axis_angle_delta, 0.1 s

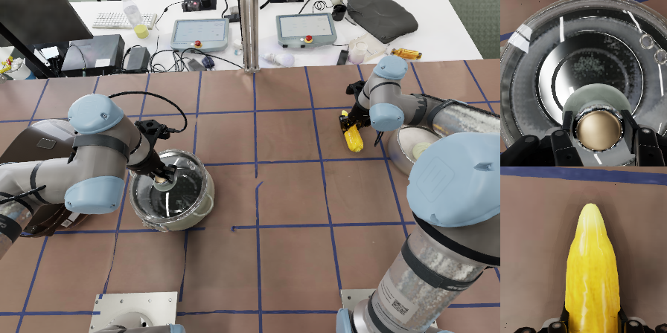R 667 -371 21, 0 1 -100, 8 -100 -1, 39. L 429 269 182, 0 0 -100, -23 -97 0, 47. Camera 182 -2 803, 40 3 -91, -2 -100 -4

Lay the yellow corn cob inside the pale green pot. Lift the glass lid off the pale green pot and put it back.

right position: 0.0 0.0 0.1; gripper: 0.0
left position: 0.0 0.0 0.0; rotation: 0.15 0.58 -0.80 0.1; gripper: 0.6
